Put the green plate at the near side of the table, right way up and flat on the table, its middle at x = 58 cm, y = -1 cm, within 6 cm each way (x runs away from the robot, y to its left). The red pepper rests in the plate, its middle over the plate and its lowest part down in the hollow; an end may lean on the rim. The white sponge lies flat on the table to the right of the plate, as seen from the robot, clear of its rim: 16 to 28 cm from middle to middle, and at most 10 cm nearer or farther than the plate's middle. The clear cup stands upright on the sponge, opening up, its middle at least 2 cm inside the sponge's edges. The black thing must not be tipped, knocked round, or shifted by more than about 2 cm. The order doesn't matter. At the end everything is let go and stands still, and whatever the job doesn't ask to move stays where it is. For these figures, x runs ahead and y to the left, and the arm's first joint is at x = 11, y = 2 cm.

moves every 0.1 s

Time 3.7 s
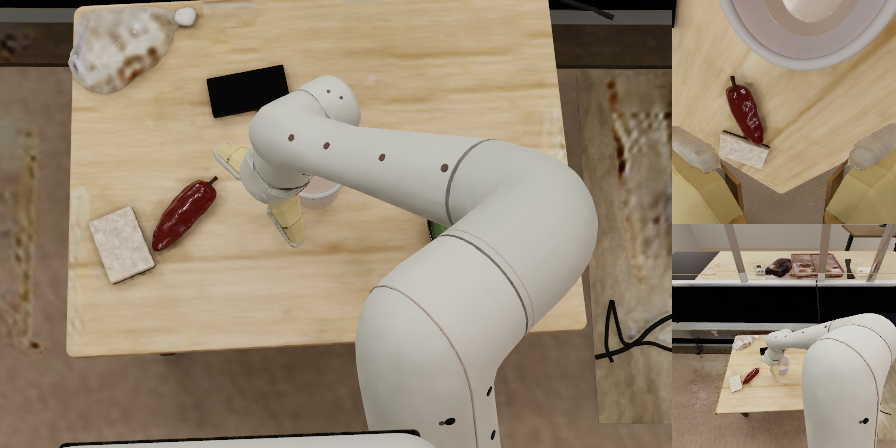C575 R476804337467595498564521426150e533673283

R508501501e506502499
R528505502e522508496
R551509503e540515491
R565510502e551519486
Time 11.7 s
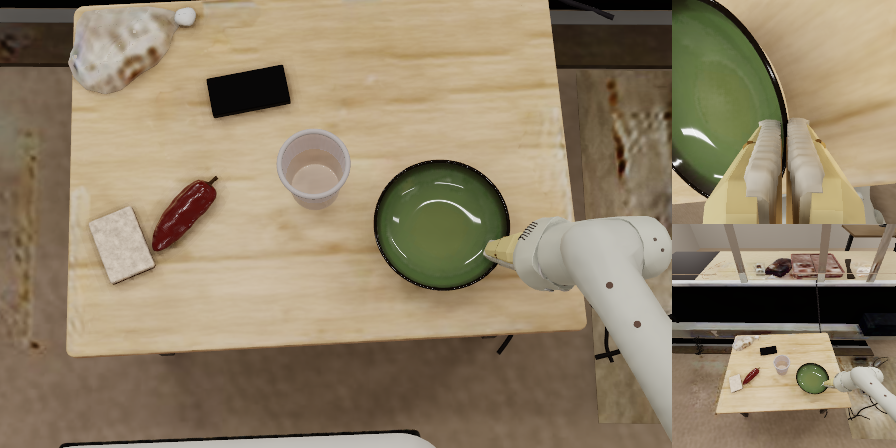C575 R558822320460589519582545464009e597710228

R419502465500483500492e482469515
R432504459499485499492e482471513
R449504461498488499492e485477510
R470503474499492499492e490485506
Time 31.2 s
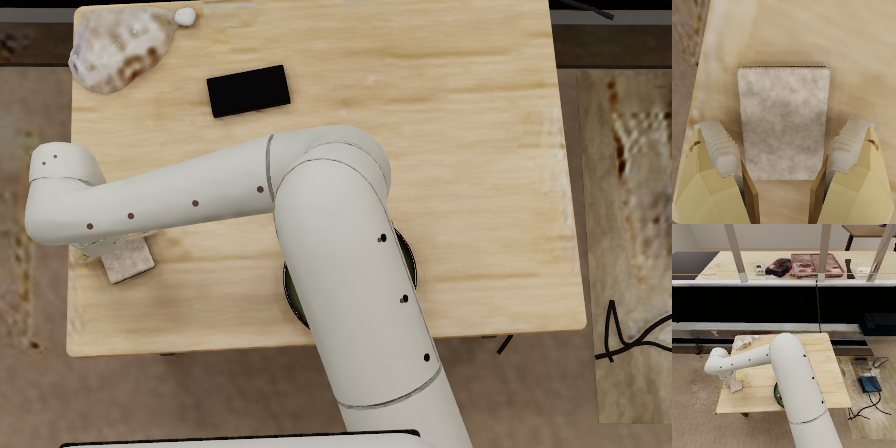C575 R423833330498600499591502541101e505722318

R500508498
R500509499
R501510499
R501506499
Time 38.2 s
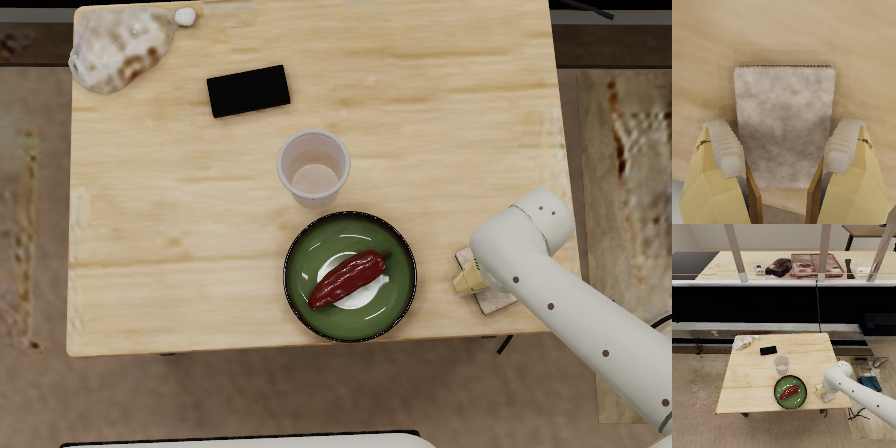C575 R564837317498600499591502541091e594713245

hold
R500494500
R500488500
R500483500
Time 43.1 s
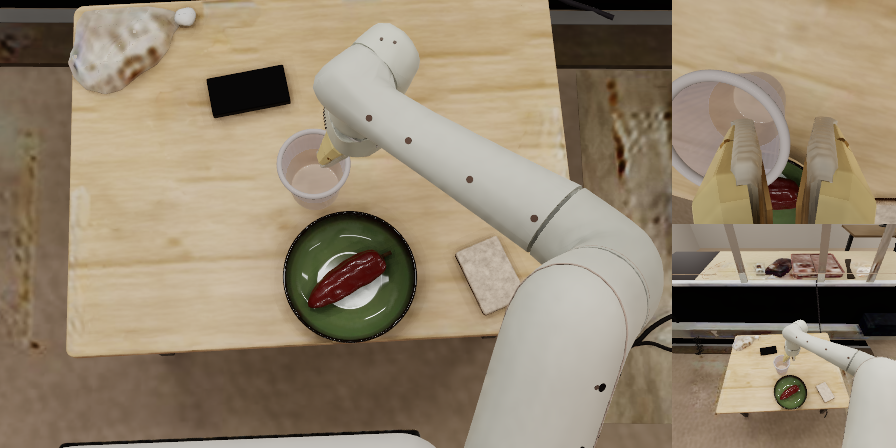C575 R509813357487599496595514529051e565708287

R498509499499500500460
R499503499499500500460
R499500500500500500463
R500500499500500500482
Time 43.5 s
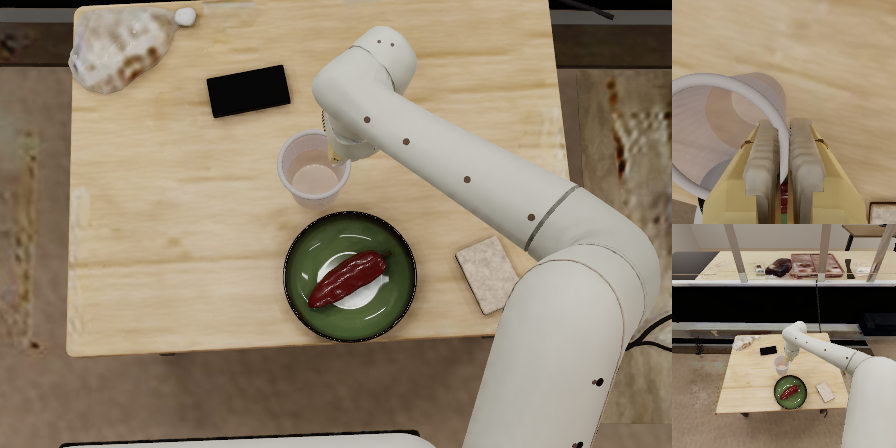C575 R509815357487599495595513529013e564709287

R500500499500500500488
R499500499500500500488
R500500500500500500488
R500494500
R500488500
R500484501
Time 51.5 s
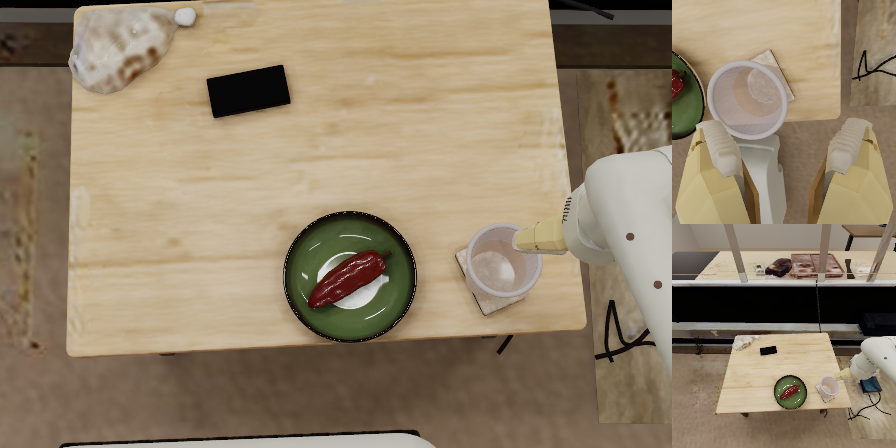C575 R578787316486599500599514495099e585689226

hold
hold
hold
hold
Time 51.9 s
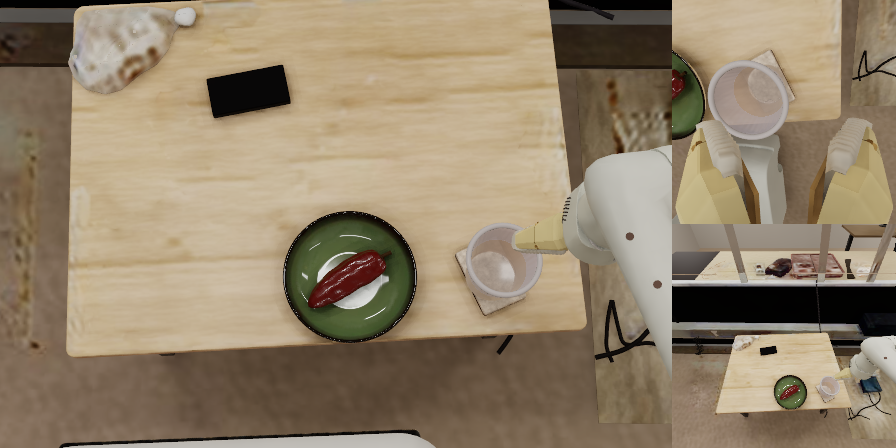C575 R578787316486599500599514495099e585689226

hold
hold
hold
hold
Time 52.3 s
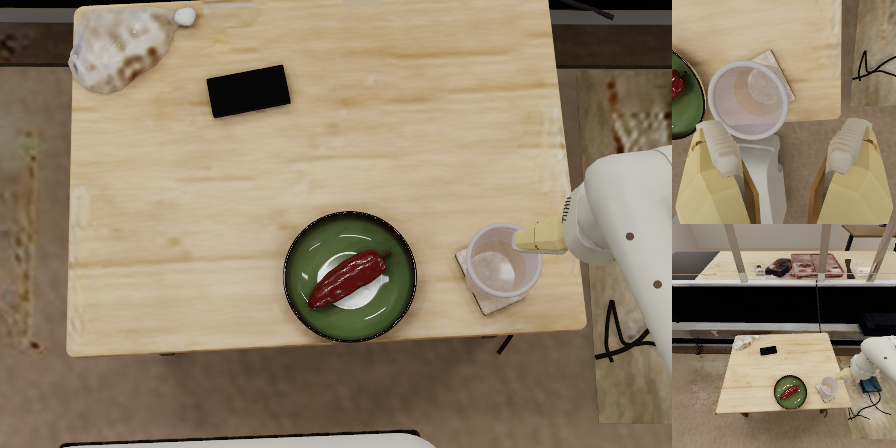C575 R578787316486599500599514495099e585689226

done
